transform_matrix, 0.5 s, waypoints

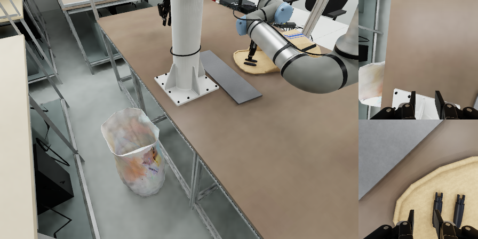R 375 -71 76, 0 0 -100, 76 65 -1, 33. L 11 247 237, -26 2 -97, 96 12 -25, 33. Camera -474 -682 634, 34 57 -75, 85 -52 -2
right matrix: -0.649 0.761 -0.004 0.375 0.761 0.649 -0.004 -0.071 0.000 -0.006 -1.000 0.076; gripper: 0.033
left matrix: -0.113 0.960 -0.257 0.011 0.992 0.122 0.018 0.247 0.049 -0.253 -0.966 0.237; gripper: 0.033

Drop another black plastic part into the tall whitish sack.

right matrix: -0.582 0.813 -0.003 0.409 0.813 0.582 -0.001 -0.065 0.001 -0.003 -1.000 0.085
left matrix: -0.112 0.960 -0.257 0.011 0.992 0.121 0.019 0.247 0.049 -0.253 -0.966 0.237
